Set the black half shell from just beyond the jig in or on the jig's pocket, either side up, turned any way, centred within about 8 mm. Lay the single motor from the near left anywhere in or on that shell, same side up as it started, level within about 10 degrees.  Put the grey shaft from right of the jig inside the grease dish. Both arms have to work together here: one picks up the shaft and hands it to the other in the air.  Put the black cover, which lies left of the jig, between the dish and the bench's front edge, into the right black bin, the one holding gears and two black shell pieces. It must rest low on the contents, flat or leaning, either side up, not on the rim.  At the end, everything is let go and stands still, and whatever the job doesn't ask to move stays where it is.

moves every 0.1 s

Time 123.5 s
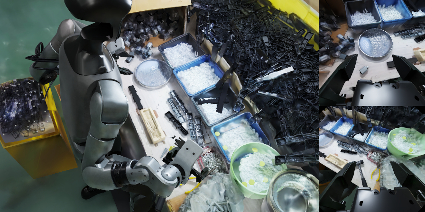C556 R525707342551560562574507433082e459690324 L473730449580558513517498401082e407689409

R492510509496498502460
R483519517492496504460
R482521519491495505460
R482522520491495505465e487493497
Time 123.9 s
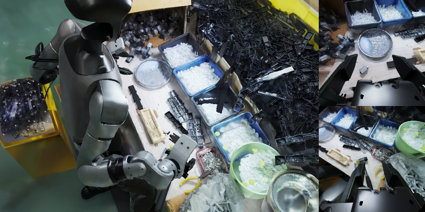C556 R520712346546565560576506436039e456690325 L473730449580558513517498401082e407689409

R480524522490495505477e488492497
R480522521491495505490
R481521523491494504500
R480524522490494505500
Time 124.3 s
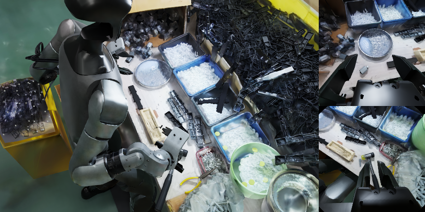C556 R513721354537575555580504440016e453688324 L473730449580558513517498401082e407689409

R480522520491495505500
R481523519491495505500
R482523518492496505500
R483522517492496504500
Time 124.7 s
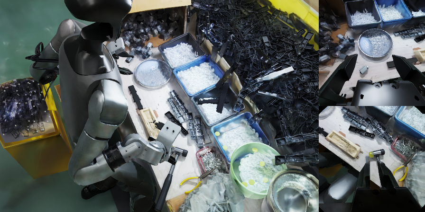C556 R507729360529582549583503444016e452688325 L473730449580558513517498401082e407689409

R488515511494497503500
R491514507496498502500
R494514505497499501500e496504508
R495515505e495504509
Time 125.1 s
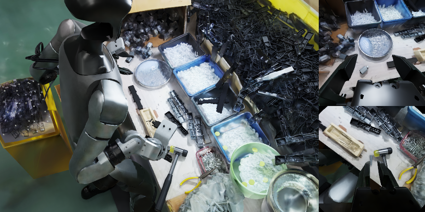C556 R504734362526585545584503446016e452689326 L473730449580558513517498401082e407689409

R497512504498498500500
R497510503
R497508503
R498506503
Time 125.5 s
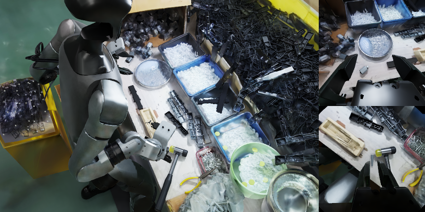C556 R503737363525586544585502447016e452690328 L473730449580558513517498401082e407689409

R497506503499499501500
R497506504
R497506504
R498504502
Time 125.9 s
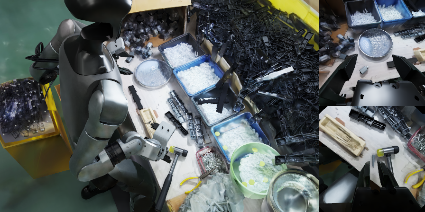C556 R502739364524587544585503447016e452690328 L473730449580558513517498401082e407689409

R499502502
R499500502
R499500502
R499500503
R499500502
R499500502
R499499502
R499499502
R499499502
R499499502
R499499502
R499499502
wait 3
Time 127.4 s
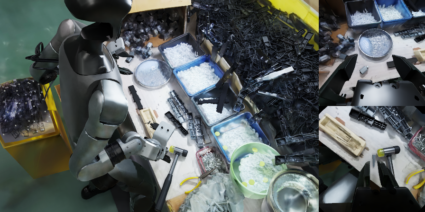C556 R502739364524587544585503448016e452690328 L473730449580558513517498401082e407689409

hold
hold
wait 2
R500510499500502500500
R500520498500503500500
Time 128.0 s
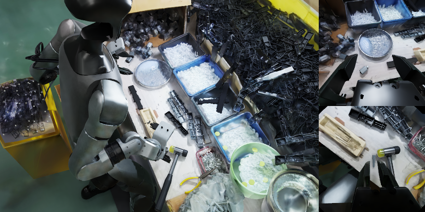C556 R502741364525587543585502447016e451690329 L473730449580558513517498401082e407689409

R499524498
R499522498
R500515500
R500510501
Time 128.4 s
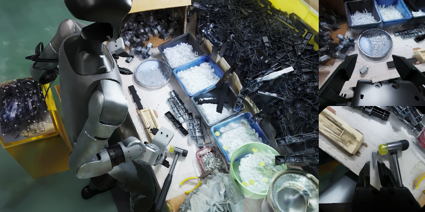C556 R502747363526587542584501446016e451691330 L473730449580558513517498401082e407689409

R500505501
R501502500
R499502500
R499502500
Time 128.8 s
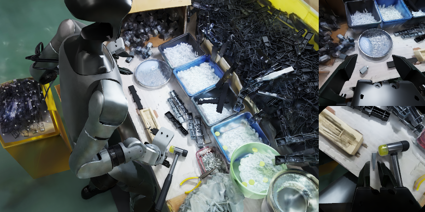C556 R502748363526587543584501446016e451691330 L473730449580558513517498401082e407689409

R499502500500501501485
R499502500500501501485
R498502500500501502494
R498502500500500502495
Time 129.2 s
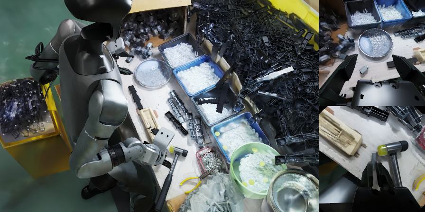C556 R503748363527587542584500445007e451691330 L473730449580558513517498401082e407689409

R498502500500500502495
R498482500
R498462500
R500465500
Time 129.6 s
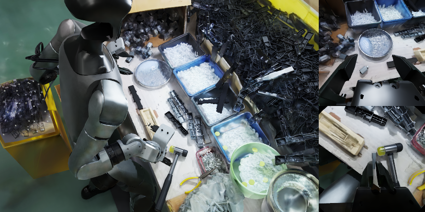C556 R502743363525587542584502446007e451690329 L473730449580558513517498401082e407689409

R500482500
R499497500
hold
hold
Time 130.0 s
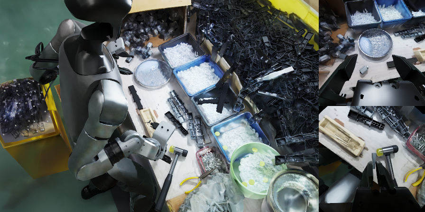C556 R502738363526587542584502445007e451690329 L473730449580558513517498401082e407689410

hold
hold
R500490511501498499495 L505498496500506499460
R501480522502497499495 L509496492499512498460
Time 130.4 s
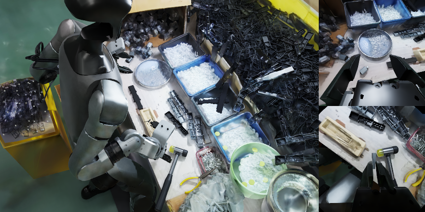C556 R502737365525587543584502446007e452691329 L474730449581558510513499401059e407689411

R500477525502497499495 L510496490499515498466
R499482528503492498495 L512495487498517498485
R497487531505487497495 L514494485497520497494
R498492534507482496495 L516493484497522497500
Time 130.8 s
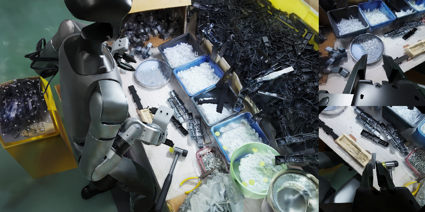C556 R503731374524584548589501454007e458693330 L478728445582556494494498400035e407690417

R499493536508480495495 L515493484497522497500
R498496536508478496495 L515493483497522497500
R497495537509477496495e513507509 L515493483497523497500
R497496537509478496495e513507510 L514493483497523497500
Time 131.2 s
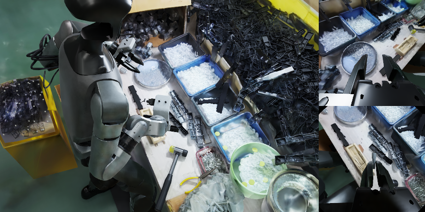C556 R503728387514577563598498480007e464695331 L484725439578553467463496407035e411691427

R498495537509478495495 L514494484497523497500
R499495536509478494495 L514494484497523497500
R496495537510477495495 L513494484497523498500
R496496536510478496495 L513493484497523498500
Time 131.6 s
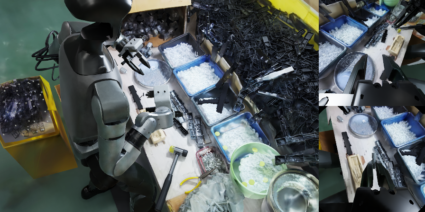C556 R504726400503569573599490505007e471697335 L489723434567549445439496421035e418693435

R497495536509478496495 L513494484497522498500
R497497524506485498495 L513494484497522498500
R497499511503493500495 L513494484497523498500
R497500503 L513493485497523498500
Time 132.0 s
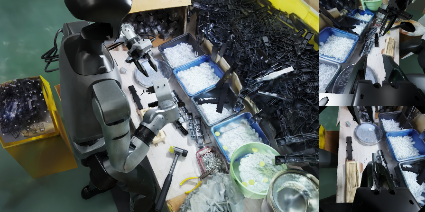C556 R504726406494565576597487519007e476698337 L494720428551546427419496441034e428694442

R499498503 L512494486497523498500e532494521
R499498502 L512495485497523498500e532492519
R499498502 L512496483497522498500
R500498502 L508497487497514499500
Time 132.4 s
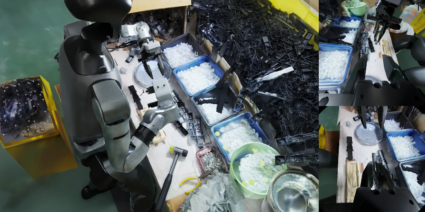C556 R503726406493565576597487520007e476698337 L498719423531543415407497464034e439692447

R500498503 L505501489499507500500
R500498503 L505502490500503499500e506495506
R500498503 L508501489500503498500e507494507
R500498503 L507500490499502498500
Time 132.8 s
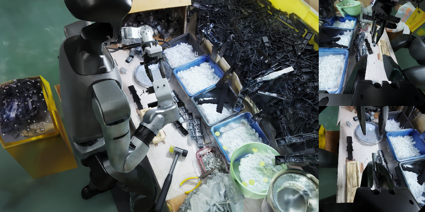C556 R503726406493565576597487520007e476698337 L498720420526543414405496470034e441691448

R500498503 L507499491498502498500
R500498502 L507499494
R500498502 L507498496
R500498502 L507498497e506495505
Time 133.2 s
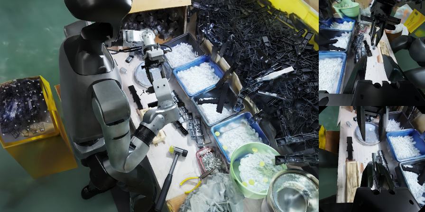C556 R503726406493565576597487520007e476698337 L499721416524541412404496472034e443692448

R500498502 L507498497501501498500e506494506
R500498502 L506497496
R500498502 L506497497
R500498501 L506496500
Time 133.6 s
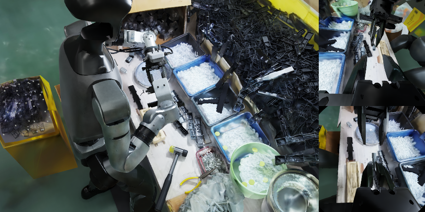C556 R503726406493564576597488520007e476698337 L500722415523542412404496473034e444691449

L506495501
L506495502
L505495502
L505495501
L505495501
L505495502
L505495501
L505495502
L505495502
L505495502
L505495502
L505495502
L505496501
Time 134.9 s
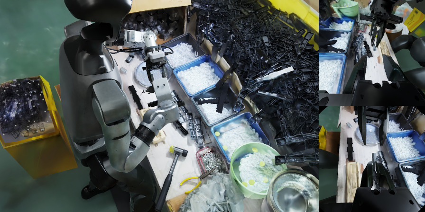C556 R503725407493564577597487520007e477698337 L500722415523542412404497473034e444691449

L504497501
L504497501
L504497501
L504497501
L504497502
L503497502
L503497501
L504496501
L503496501
L503496501
L503497501
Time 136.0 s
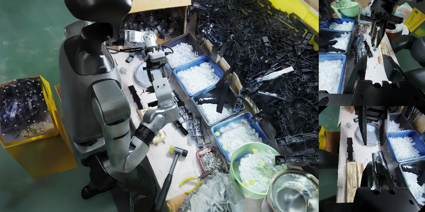C556 R503725407493564577597487520007e477698337 L500722415523542412404497473034e444691449

L503497501
L503497502
L505497494500500499490
L506497488500500499490
L507497484500500499494
L506497487
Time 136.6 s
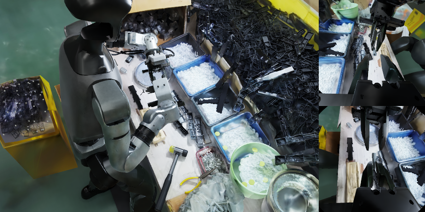C556 R503725407493564577597487520007e477698337 L501721411523541412404497473025e445692448

L505497491
L504500494
L504503495
L504505496
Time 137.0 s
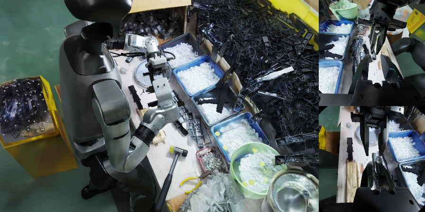C556 R503725407493564577597487520007e477698337 L502722408523541412404497473025e445692447

L503504498
L503504499
L502503500
L502502501
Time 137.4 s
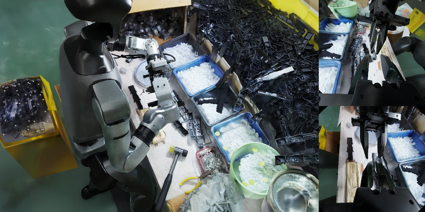C556 R503725407493564577597487520007e477698337 L502724408523541412404497473025e445693447

L502500501
L502500501501500499476
L502499500501500499476
L501499500500500500488
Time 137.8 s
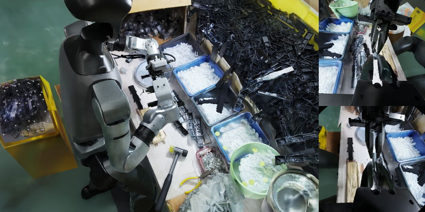C556 R503725407492564576597488520007e477698337 L502724408524542412404498472009e445693447

L501499500500500500492
L501499500500500500492
L501499500500500500492
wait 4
R501500501500500500525
R501500500500500500525
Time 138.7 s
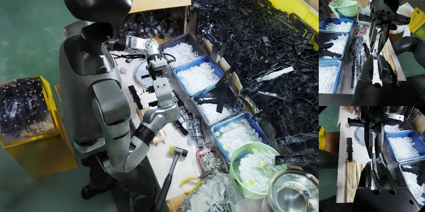C556 R504725407493564577597487519019e477698337 L502724408524542412404497472009e445693447

R499501500500499500518
R498502499
R498501500
R498501499
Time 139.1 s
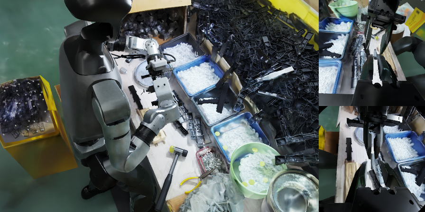C556 R504725407494563577597486519029e477698337 L502724408524542412404497472009e445693447

R498501499
R503507489497497501500 L496499515501498500492
R508512478494494501500 L492499529503495501492
R508512477494493501500 L491499531502494501492
R509510481492491502500 L491504531503492502492
